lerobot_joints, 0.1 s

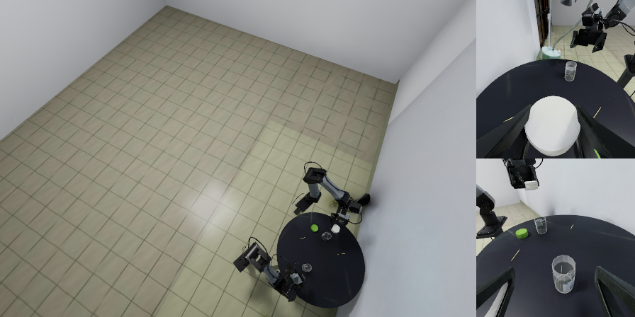R joints 7 88 31 19 -71 -34, 276 -119 524, 15 97 -21, 99 -16 -4, 91. L joints 16 64 38 -37 71 63, 246 216 583, 41 -87 -29, -91 -42 -1, 48. Camera 40 -434 2056, -36 30 -88, 65 76 0
{"right_j1.pos": 6.6, "right_j2.pos": 88.3, "right_j3.pos": 31.0, "right_j4.pos": 18.6, "right_j5.pos": -70.7, "right_j6.pos": -34.3, "right_grip.pos": 93, "left_j1.pos": 16.5, "left_j2.pos": 64.3, "left_j3.pos": 38.1, "left_j4.pos": -37.2, "left_j5.pos": 71.3, "left_j6.pos": 62.8, "left_grip.pos": 49}

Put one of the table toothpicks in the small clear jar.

{"right_j1.pos": 14.1, "right_j2.pos": 77.6, "right_j3.pos": 31.9, "right_j4.pos": 10.5, "right_j5.pos": -58.6, "right_j6.pos": -31.7, "right_grip.pos": 94, "left_j1.pos": 25.2, "left_j2.pos": 61.1, "left_j3.pos": 35.3, "left_j4.pos": -45.4, "left_j5.pos": 72.5, "left_j6.pos": 69.4, "left_grip.pos": 38}
